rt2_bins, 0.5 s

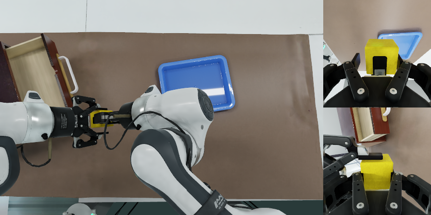R 479 175 286, -7 82 -57, 4 -57 -82, 45. L 475 165 288, 5 -56 -82, 100 8 0, 70. Camera 455 -12 838, 11 0 -99, 0 -100 0

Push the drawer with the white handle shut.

0 140 77 120 102 125 129 243 162 155 118 162 135 139 52
